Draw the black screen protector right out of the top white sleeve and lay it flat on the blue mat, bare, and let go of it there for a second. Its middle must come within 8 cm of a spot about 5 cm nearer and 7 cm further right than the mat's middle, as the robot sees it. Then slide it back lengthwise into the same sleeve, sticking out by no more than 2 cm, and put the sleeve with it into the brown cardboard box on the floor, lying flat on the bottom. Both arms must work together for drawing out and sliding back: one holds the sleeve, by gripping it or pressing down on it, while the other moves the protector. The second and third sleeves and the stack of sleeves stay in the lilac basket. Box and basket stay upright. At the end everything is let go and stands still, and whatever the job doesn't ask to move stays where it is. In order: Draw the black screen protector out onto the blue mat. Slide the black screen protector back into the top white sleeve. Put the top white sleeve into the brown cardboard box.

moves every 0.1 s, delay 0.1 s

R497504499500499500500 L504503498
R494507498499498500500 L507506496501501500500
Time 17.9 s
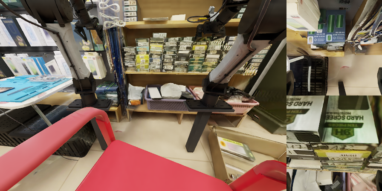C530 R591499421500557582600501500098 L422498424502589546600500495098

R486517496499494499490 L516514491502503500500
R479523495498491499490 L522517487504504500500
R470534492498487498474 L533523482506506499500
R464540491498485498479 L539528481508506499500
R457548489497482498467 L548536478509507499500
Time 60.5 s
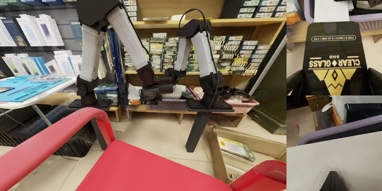C530 R521594421429567519530505595000 L512581378515571569598495483075

R521533475489504485500 L501522510508499503490
R521533475489504486500 L496516509507499505490
R521533475489504486500 L493507508506499505490
R521533475489504486500 L492503508506499505490
R521533475489504486500 L491501508506499505490
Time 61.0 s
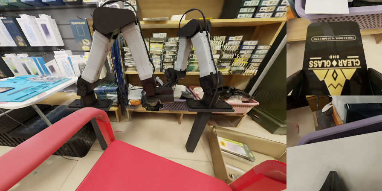C530 R521594421429567519530505595000 L514589379516569571598495483075

R521533475489504486500 L491501507506499506490
R521533475489504486500 L490501507506499506490
R521533475489504486500 L489501507505499506490
R521533475489504486500 L488501507505499507490
R521533475489504486500 L488502507505500507490
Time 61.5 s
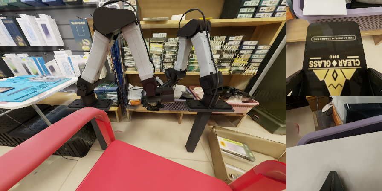C530 R521594421429567519530505595000 L515589379516568571598494483075

R521533475489504486500 L488502507505500507490
R521533475489504486500 L487502507505499507490
R521533475489504486500 L487502507505499506490
R521533475489504486500 L487502507505499506490
R521533475489504486500 L487502507505499506490
R521533475489504486500 L487502507505499507490
R521533475489504486500 L487502507505499507490
R521533475489504486500 L487502507505499506490
R521533475489504486500 L487502507505499506490
R521533475489504486500 L487502507505499506490
R521533475489504486500 L487502507505499507490
R521533475489504486500 L487502507505499507490
R521533475489504486500 L487502507505499506490
R521533475489504486500 L487502507505499506490
R521533475489504486500 L488502507505499506490
R521533475489504486500 L487502507505499507490
R521533475489504486500 L487502507505499507490
R521533475489504486500 L487502507505499506490
R521533475489504486500 L488502507505499506490
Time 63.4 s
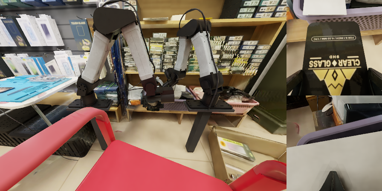C530 R521594421429567519530505595000 L515589379516568571598494483075

R521533475489504486500 L487502507505499506490
R521533475489504486500 L487502507505499506490
R521533475489504486500 L487502507505499507490
R521533475489504486500 L487502507505499507490
R521533475489504486500 L487502507505499507490
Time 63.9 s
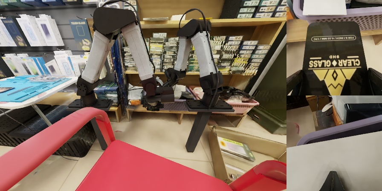C530 R521594421429567519530505595000 L515589379516568571598494483075

R521533475489504486500 L487502507505499506490
R521533475489504486500 L487502507505499506490
R521533475489504486500 L488502507505499506490
R521533475489504486500 L487502507505499506490
R521533475489504486500 L487502507505499507490
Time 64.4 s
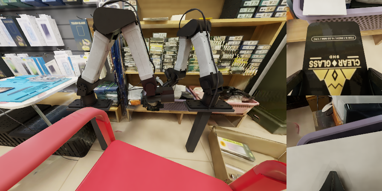C530 R521594421429567519530505595000 L515589379516568571598494483075

R521533475489504486500 L487502507505499507490
R521533475489504486500 L487502507505499507490
R521533475489504485500 L487502507505499506490
R521533475489504486500 L488502507505499506490
R521533475489504486500 L488502506504499506490
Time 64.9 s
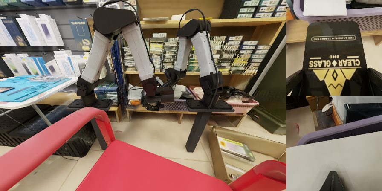C530 R521594421429567519530505595000 L515589379516568572598495483075

R521533475489504486500 L488502506504499506490
R521533475489504486500 L489502506504499506490
R521533475489504486500 L488502506504499506490
R521533475489504486500 L488502505504499506490
R521533475489504486500 L489502505504499506490
R521533475489504486500 L489502505503500506490
R521534475489504485500 L489502505503500506490
R521533475489504486500 L489502505503499505490
R521533475489504486500 L489502505503499505490
R521533475489504486500 L489501505503499505490
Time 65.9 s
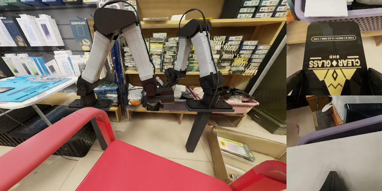C530 R521594421429567519530505595000 L515589380516567572598495483075

R521533475489504486500 L489502505503499505490
R521533475489504486500 L489502505503499505490
R521533475489504485500 L489501505503500505490
R521533475489504486500 L489501505503500505490
R521533475489504486500 L489502505503499505490
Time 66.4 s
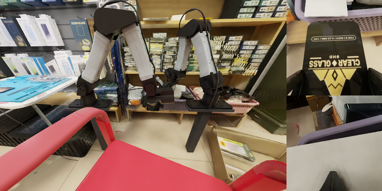C530 R521594421429567519530505595000 L515589380516567572598495483075

R521533475489504486500 L489502505503499505490
R521533475489504485500 L489501505503499505490
R521533475489504485500 L489501505503499505490
R521533475489504486500 L489502505503499505490
R521533475489504486500 L489502505503499505490
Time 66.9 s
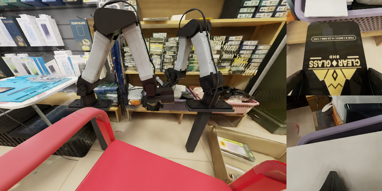C530 R521594421429567519530505595000 L515589380516567572598496483075

R521533475489504486500 L489502505503499505490
R521533475489504486500 L489501505503499505490
R521533475489504486500 L489501505503499505490
R521533475489504485500 L490502505503499505490
R521533475489504486500 L490502504503499505490
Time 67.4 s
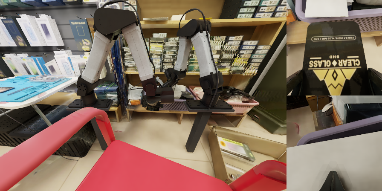C530 R521594421429567519530505595000 L515589380515567573598496483075

R521533475489504486500 L490502504503500505490
R521533475489504486500 L491502504502500505490
R521533475489504486500 L491501504502500504490
R521533475489504486500 L491501504502499504490
R521533475489504486500 L491503505503499504490
R521533475489504486500 L490504506503499505490
R521533475489504486500 L488506510503499506490
R521533475489504486500 L487507512504499506490
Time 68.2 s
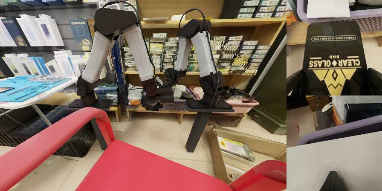C530 R521594421429567519530505595000 L514589381514567573599497483075

R521533475489504485500 L488507511504500506490
R521533475489504486500 L489507510504500506490
R521533475489504486500 L489507509504501506490
R521533475489504486500 L489507509503500505490
R521533475489504486500 L490506509503500505490
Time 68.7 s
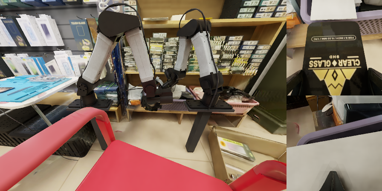C530 R521594421429567519530505595000 L513591384511566575599501484075

R521533475489504486500 L490506508503500504490
R521533475489504486500 L491505507503500504490
R521533475489504486500 L491505506503501504490
R521533475489504486500 L492504505502500504490
R521533475489504486500 L491503504502500504490
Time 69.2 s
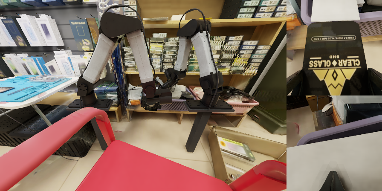C530 R521594421429567519530505595000 L512592385511565575599501484075

R521533475489504486500 L491503503502500504490
R521533475489504485500 L492503503502500504490
R521533475489504486500 L492503503502500504490
R521533475489504486500 L492503503502500504490
R521533475489504486500 L492502503502500504490
R521534475489504485500 L492502503502500503490
R521533475489504486500 L492502503502500503490
R521533475489504486500 L492502502502500503490
R521533475489504486500 L493502502502500503490
R521533475489504485500 L493502502501500503490
R521533475489504486500 L493502502501500503490
R521533475489504486500 L494502502
R521533475489504486500 L494502502
R521533475489504485500 L494502502
R521533475489504486500 L494502502
R521534475489504486500 L494502502
R521533475489504486500 L494501502
R521533475489504486500 L495501501
R521533475489504486500 L496500501
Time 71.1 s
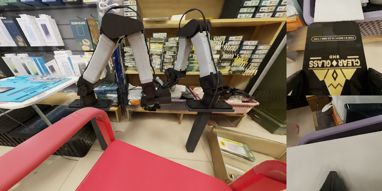C530 R521594421429567519530505595000 L511593386510565576599504484075

R521533475489504486500 L497500500
R521533475489504485500 L497500500
R521533475489504486500 L498500500
R521533475489504486500 L498500500
R521533475489504486500
R521533475489504486500 L498500500
R521533475489504485500
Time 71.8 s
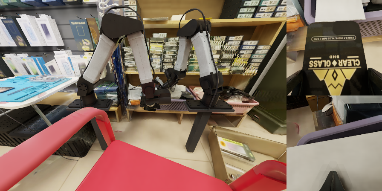C530 R521594421429567519530505595000 L511593386510565576599504484075

R521533475489504485500
R521533475489504486500
R521533475489504486500
R521533475489504486500
R521533475489504486500
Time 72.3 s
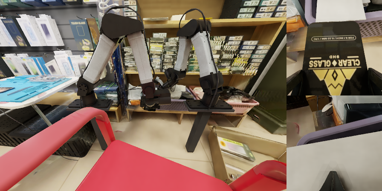C530 R521594421429567519530505595000 L510593386509564576599505484075

R521533475489504486500
R521533475489504486500
R521533475489504486500
R521533475489504486500
R521533475489504485500
R521533475489504486500
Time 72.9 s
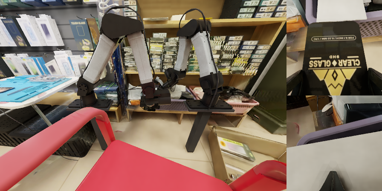C530 R521594421429567519530505595000 L510593386509564576599505484075

R521533475489504486500
R521533475489504485500
R521533475489504485500
R521533475489504486500
R521533475489504486500
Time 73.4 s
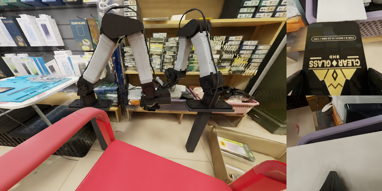C530 R521594421429567519530505595000 L510593386509564576599505484075

R521533475489504486500
R521533475489504486500
R521533475489504486500
R521533475489504486500
R521533475489504485500
